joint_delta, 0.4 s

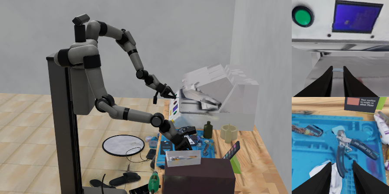R joints -10 6 6 -75 -1 38 -13, 614 -253 46, 71 6 -71, 8 -100 -1, 32. L joints -64 50 -101 -95 -85 24 -37, 506 227 173, 82 11 -56, -13 99 0, 16. Camera 562 -1744 889, -11 93 -34, 99 12 0

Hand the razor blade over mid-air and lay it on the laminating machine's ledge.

R492498502516496482498501 L502496501504501499500484
